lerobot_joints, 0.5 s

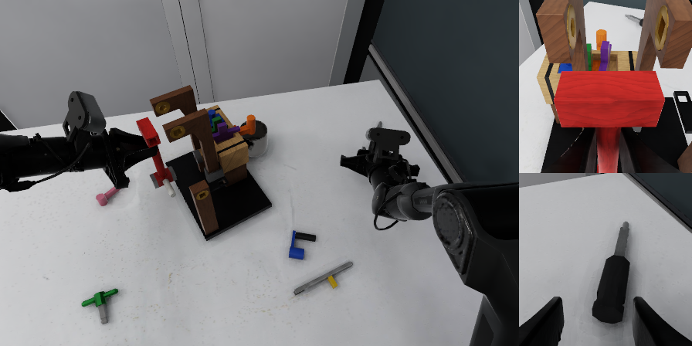R joints -6 126 -56 19 -36 -6, 506 -401 60, 82 -31 -48, -35 -94 1, 43. L joints -3 120 -91 -76 58 95, 488 88 198, 35 -84 -42, -92 -39 1, 16. Camera 81 -54 646, 57 -9 -81, -16 -99 0
{"right_j1.pos": -5.7, "right_j2.pos": 125.5, "right_j3.pos": -55.5, "right_j4.pos": 19.3, "right_j5.pos": -35.8, "right_j6.pos": -6.0, "right_grip.pos": 41, "left_j1.pos": -3.0, "left_j2.pos": 120.5, "left_j3.pos": -90.9, "left_j4.pos": -75.6, "left_j5.pos": 58.0, "left_j6.pos": 95.2, "left_grip.pos": 15}

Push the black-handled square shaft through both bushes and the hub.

{"right_j1.pos": -1.5, "right_j2.pos": 132.2, "right_j3.pos": -61.9, "right_j4.pos": 37.6, "right_j5.pos": -41.2, "right_j6.pos": -13.2, "right_grip.pos": 42, "left_j1.pos": -3.1, "left_j2.pos": 120.0, "left_j3.pos": -92.4, "left_j4.pos": -77.3, "left_j5.pos": 59.8, "left_j6.pos": 95.3, "left_grip.pos": 0}
